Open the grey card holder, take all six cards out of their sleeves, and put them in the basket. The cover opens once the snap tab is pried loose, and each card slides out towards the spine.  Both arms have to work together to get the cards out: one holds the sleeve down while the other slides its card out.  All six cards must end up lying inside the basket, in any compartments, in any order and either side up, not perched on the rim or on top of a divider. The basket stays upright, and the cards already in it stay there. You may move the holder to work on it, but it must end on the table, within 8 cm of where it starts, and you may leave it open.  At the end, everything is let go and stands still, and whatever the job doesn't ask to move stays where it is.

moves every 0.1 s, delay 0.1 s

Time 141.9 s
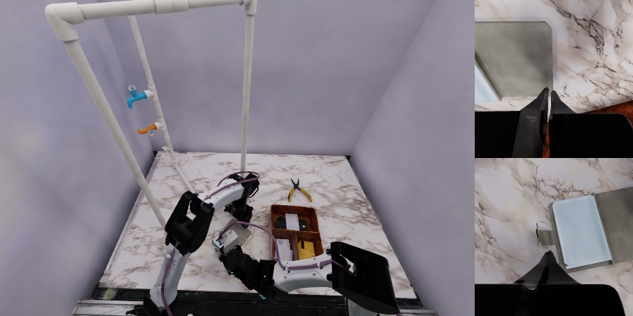C545 R488701324442544569578505563000 L505704354503600498565500576000

R503521497499501497500 L496514494
R504522497499501496500 L496513494
R505523497499501495500 L496511494
R506522496499500495500 L496511494
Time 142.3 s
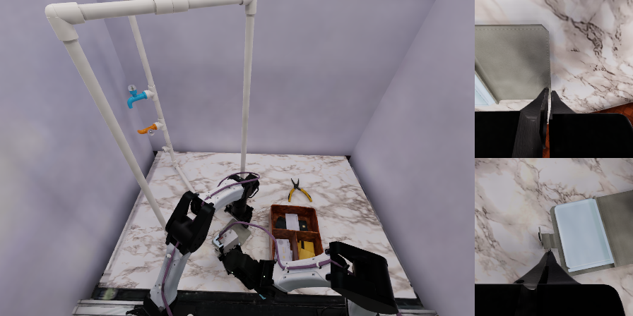C545 R487700325441542569578506563000 L505705354503600499565499576000

R506521496499500495500 L496511494
R506520496499500495500 L496510494
R507521496499500495500 L498506497
R507520496499500495500 L499502499
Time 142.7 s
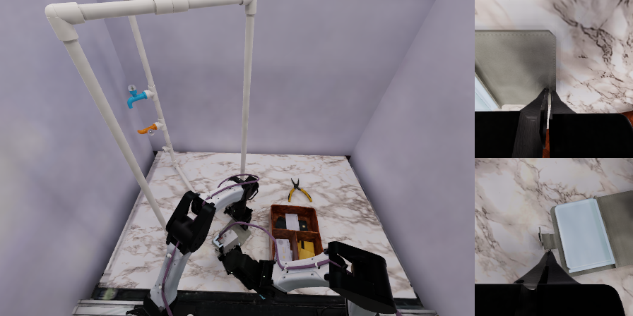C545 R487701325441542569578506563000 L505707353502600497565501576000

R506515497499500496500 L499502498
R504508498 L499501499
L499501498
hold
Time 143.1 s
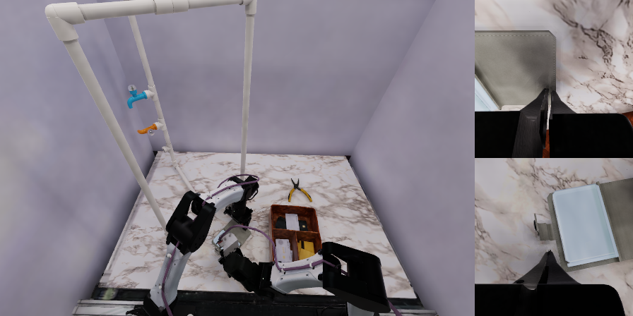C545 R488706324443546568578504563000 L505707353502600497565501576000

hold
L499501498
hold
R502498506500502500500 L493512496498500504500
R505498511500503500500 L487523492496500507500
R507498515500505500500 L487522492496500507500
R509499518500505500500 L487522493496500507500
R509499518500505500500 L488522492496501507500
R508499517500505500500 L488522492496501507500
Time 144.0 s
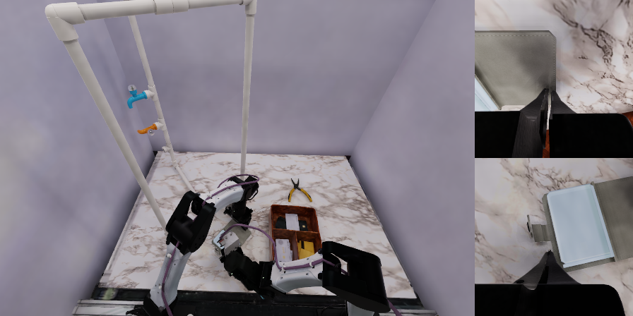C545 R489706326444546570579504561000 L505707353502600497565501576000

R506498512500503500500 L488521492496501507500
R505499510 L488522492496501507500
R505492511501503501500 L487522492496501507500
R504486512502503503500 L488522492496501507500
R504480514502503504500 L487522493496500507500
R504474516503504505500 L488522492496501507500
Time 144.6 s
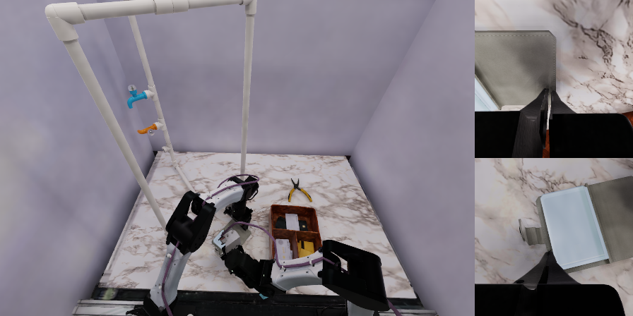C545 R490706327445545570580504560000 L505707353502600497565501576000

R505470517503504507500 L488522492496501507500
R505468518503505507500 L488522492496501507500
R506470519503505506500 L487522493496501507500
R507474518503505505500 L487522493496500507500
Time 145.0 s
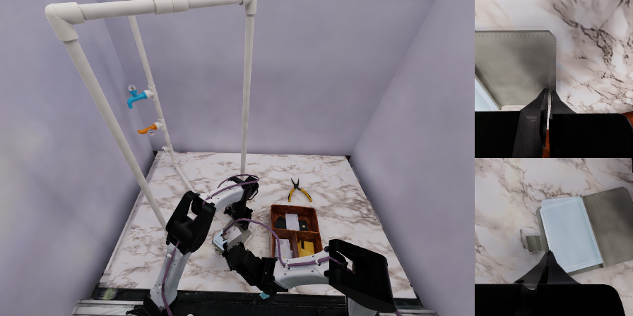C545 R490701329444542572581507559000 L505707353502600497565501576000

R506479515502504504500 L488522492496501507500
R506481514502503503500 L488522492496501507500
R506482513502503503500 L488522492496501507500
R505484511502502503500 L488522492496501507500
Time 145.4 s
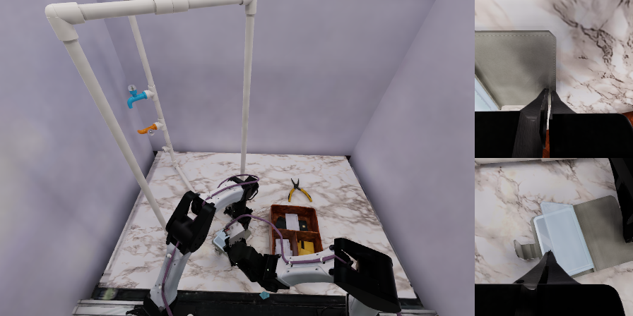C545 R491698332445540574582508556000 L505707353502600497565501576000

R505486511502502502500 L488522492496501507500
R506488511501502502500 L488522492496501507500
R506491511501502501500 L487521492496501507500
R506494511 L487522492496501507500
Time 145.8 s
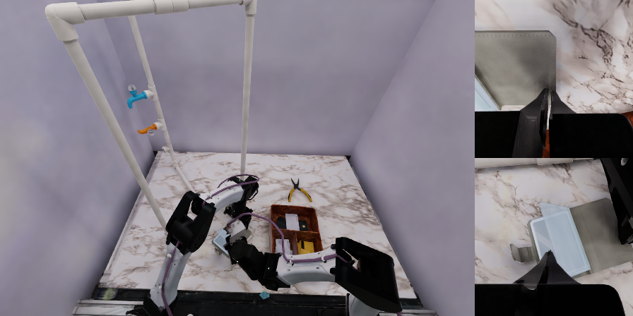C545 R492697333446539575583509555000 L505707353502600497565501576000

R505494509501502500500 L487522492496501507500
R504494507 L488522492496501507500
R503493507 L488522492496501507500
R503493507 L488521492496501507500
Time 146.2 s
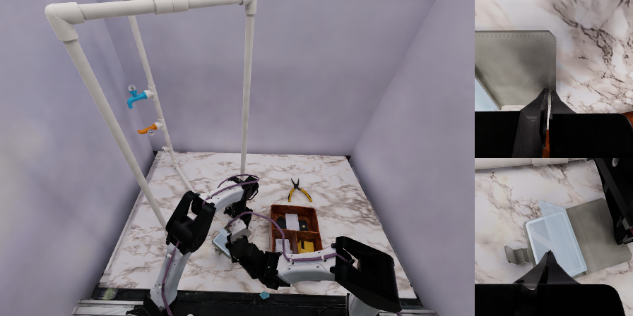C545 R492697334447539575584509554000 L505707353502600497565501576000

R503493506 L487522492496501507500
R503493506 L487522492496501507500
R502493506 L488522492496501507500
R501493504 L488522492496501507500
R500494502 L488522492496501507500
R499494501 L487522492496501507500
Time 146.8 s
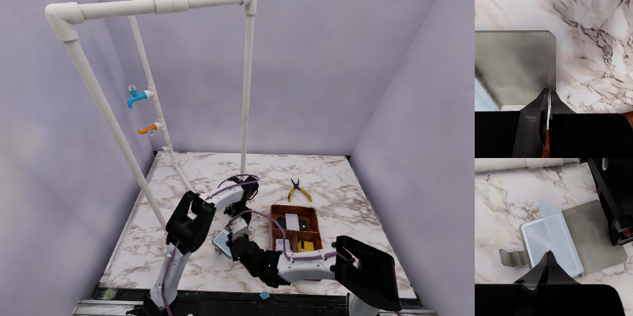C545 R493697335448539576584509553000 L505707353502600497565501576000

R499496500 L487522492496501507500
L488522492496501507500
L488522492496501507500
L488522492496501507500
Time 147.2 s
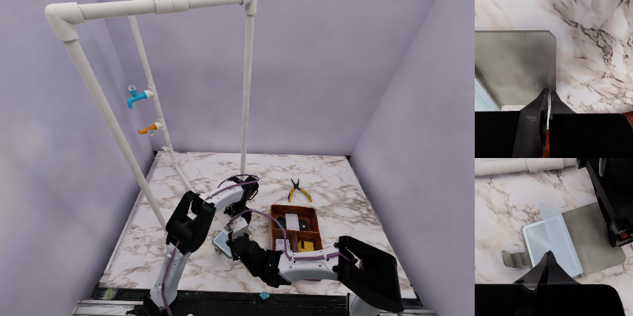C545 R493696336448538576584509553000 L505707353502600497565501576000

L487521493496501507500
L487522492496501507500
R498499500 L487522492496501507500
R498498500 L488522492496501507500
